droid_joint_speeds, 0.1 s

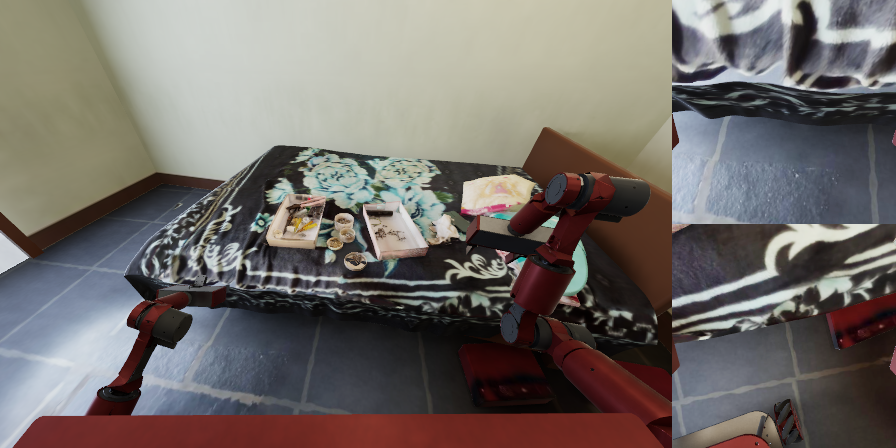R joints 151 -81 -83 -104 -8 142 1, 540 -425 268, 38 -14 -91, -35 -94 0, 92. L joints -88 -86 109 -125 13 76 -17, 576 421 71, 74 1 -67, -1 -100 -3, 92. Torso joints 386. Base. Camera 88 2 720, 79 0 -61, 0 -100 0

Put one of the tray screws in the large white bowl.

[0.00, 0.00, 0.00, 0.00, 0.00, 0.00, 0.00, 0.00, 0.00, 0.00, 0.00, 0.00, 0.00, 0.00, 0.00, 0.01, 0.000, 0.049, 0.011, 0.04]
